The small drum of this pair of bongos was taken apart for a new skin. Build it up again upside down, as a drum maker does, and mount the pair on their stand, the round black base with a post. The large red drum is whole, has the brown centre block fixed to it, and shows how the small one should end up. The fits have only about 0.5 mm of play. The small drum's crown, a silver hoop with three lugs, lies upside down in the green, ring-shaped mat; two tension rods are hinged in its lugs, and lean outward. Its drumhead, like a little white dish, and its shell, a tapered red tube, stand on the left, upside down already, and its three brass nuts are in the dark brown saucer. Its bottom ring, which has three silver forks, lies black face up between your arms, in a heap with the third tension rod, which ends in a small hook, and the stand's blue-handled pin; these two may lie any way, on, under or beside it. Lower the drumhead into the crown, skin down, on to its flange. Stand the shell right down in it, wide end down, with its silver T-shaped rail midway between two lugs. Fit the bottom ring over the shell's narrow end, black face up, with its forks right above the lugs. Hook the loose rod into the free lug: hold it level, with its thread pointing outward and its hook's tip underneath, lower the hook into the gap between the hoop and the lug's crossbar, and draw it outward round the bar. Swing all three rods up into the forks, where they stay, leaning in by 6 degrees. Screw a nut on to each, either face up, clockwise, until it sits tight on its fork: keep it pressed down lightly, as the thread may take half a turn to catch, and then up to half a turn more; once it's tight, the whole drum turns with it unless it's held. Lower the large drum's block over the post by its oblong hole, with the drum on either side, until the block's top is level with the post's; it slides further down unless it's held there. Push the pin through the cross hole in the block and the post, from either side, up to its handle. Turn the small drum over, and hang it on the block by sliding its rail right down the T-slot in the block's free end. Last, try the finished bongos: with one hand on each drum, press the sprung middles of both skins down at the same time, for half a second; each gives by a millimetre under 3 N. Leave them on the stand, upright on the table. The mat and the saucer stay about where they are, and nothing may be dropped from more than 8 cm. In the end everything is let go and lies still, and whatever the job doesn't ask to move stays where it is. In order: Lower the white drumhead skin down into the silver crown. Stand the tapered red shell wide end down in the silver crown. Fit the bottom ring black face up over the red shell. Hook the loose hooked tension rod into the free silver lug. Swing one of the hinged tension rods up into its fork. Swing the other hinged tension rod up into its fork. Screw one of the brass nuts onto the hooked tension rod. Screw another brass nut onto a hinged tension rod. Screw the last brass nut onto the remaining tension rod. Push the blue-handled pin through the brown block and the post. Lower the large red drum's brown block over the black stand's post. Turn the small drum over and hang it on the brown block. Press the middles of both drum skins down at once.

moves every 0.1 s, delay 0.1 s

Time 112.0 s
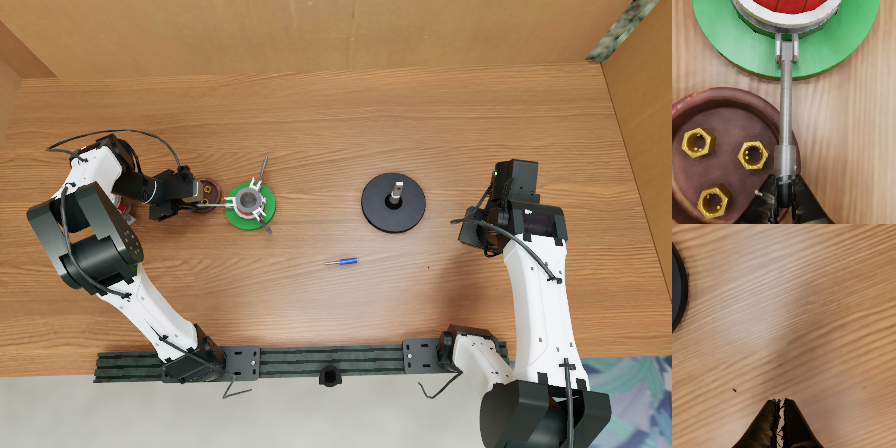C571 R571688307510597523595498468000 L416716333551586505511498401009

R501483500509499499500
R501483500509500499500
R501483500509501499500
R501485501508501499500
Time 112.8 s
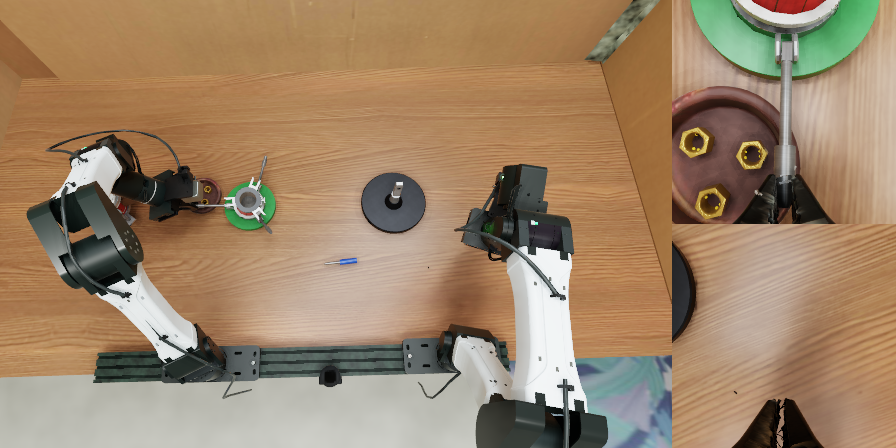C571 R571685307510595530595500468000 L416716333552586504511498401009

R500497502
R500498501
R500498501
R500498502
R500498501
R500498501
R500498501
R500498501
R500498501
hold
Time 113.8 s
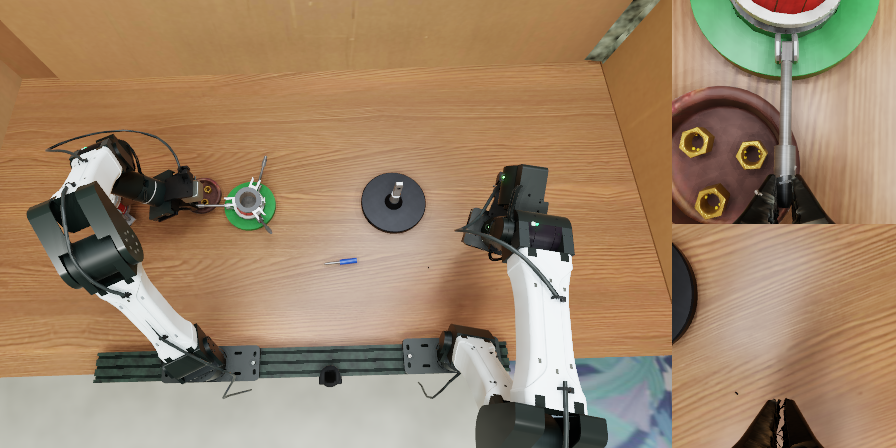C571 R571684307510595530595500468000 L416716333552586504511498401009

hold
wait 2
R490500504501499500500
R481500507501498500500
R465501511502497502500
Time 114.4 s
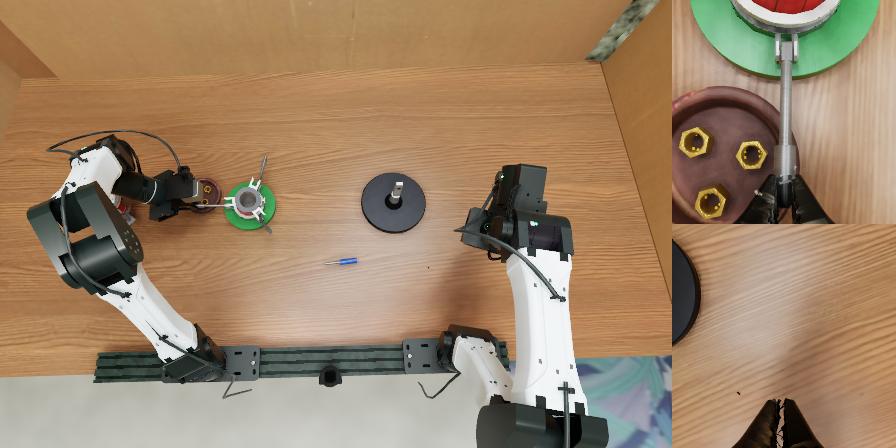C571 R568684308509595531596501471000 L416716333552586504511498401009

R455503514502498503500
R442505518502499504500
R435506520501500504500
R432506521502502505500
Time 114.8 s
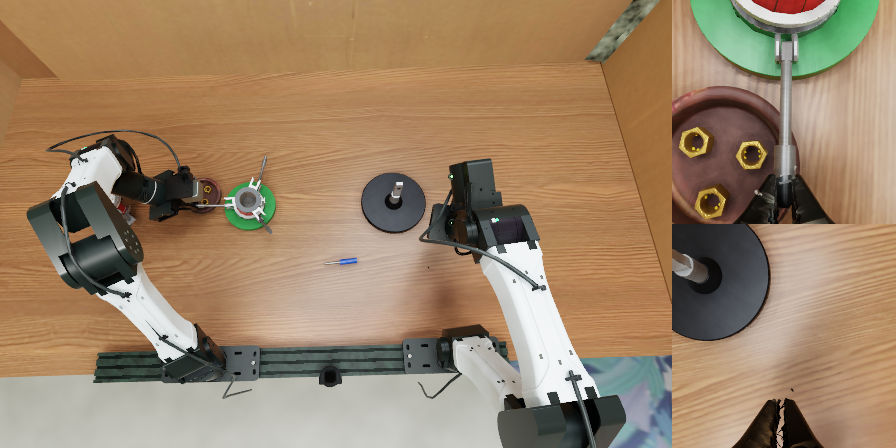C571 R547684312500594533598506484000 L416716333552586504511498401009

R431506522502503505500
R431506521502503505500
R430507522502502505500
R430507522502501504500
